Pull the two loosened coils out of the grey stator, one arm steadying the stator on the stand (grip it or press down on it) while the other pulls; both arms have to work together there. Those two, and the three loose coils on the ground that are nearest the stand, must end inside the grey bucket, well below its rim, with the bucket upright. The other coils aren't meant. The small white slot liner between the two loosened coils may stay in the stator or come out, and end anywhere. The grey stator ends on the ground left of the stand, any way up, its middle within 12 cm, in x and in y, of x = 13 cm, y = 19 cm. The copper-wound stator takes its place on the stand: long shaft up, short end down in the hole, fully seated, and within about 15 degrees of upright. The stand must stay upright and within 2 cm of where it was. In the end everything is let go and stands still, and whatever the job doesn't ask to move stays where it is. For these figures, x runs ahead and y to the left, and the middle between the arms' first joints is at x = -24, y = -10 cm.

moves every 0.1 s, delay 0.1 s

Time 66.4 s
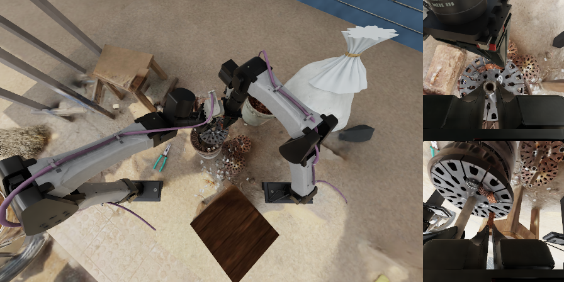C577 R514628299471593478596528493004 L505619297582551525529502404015

R497504502 L498505499
R497504502 L498506499
R497503502 L498505499
R497503502 L498505499
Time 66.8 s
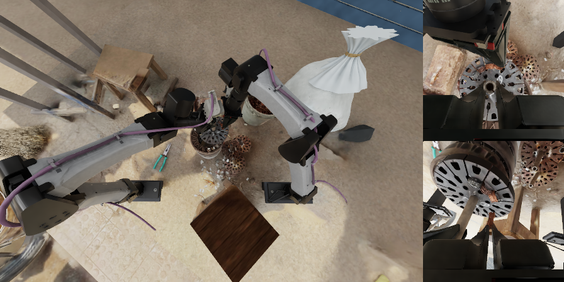C577 R514628299472593478596527493004 L505619297582551525529502404015

R498502501 L498505499
L498505499
L498506499
L498506499
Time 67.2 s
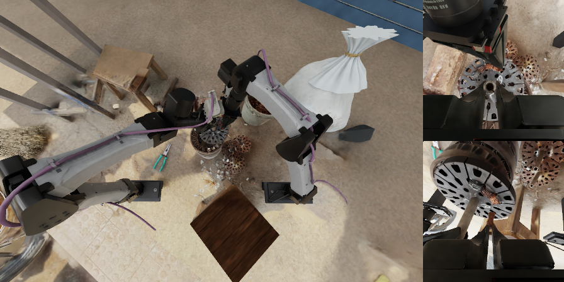C577 R513629299471593477596528492004 L505619297582551525529502404015

L498505499
L498505499
L498505499
L498505499
L498506499
R507499506 L498506499
R515498511 L498505499
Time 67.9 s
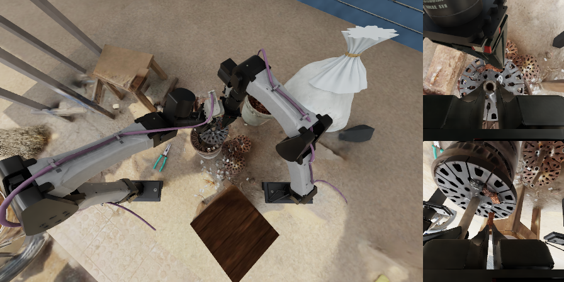C577 R513628299471593476596528493004 L505619297582551525529502404015

R528503523503500499497 L498505499
R539508532506500499497 L498505499
R548521540511499496497 L498506499
R554533543516498494497 L498505499
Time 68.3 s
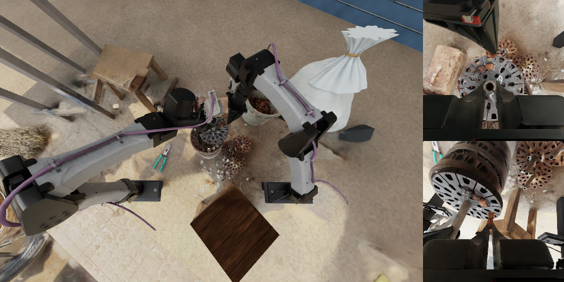C577 R524634311471594481596529493004 L505619297582551525529502404015

R560535542519497491497 L498506499
R563526541522496491497 L498506499
R565515544524496491497 L498506499
R567510546525496490497 L498505499
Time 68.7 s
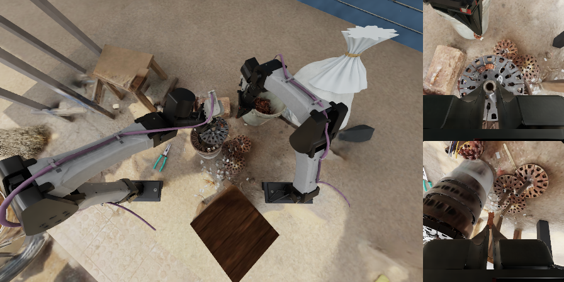C577 R542648327475597501597525499004 L505619297582551525529502404015

R570501547525496489497 L498505499
R572494548525496488497 L498505499
R571481548525497488497 L498505499
R570471547525497488497 L498505499
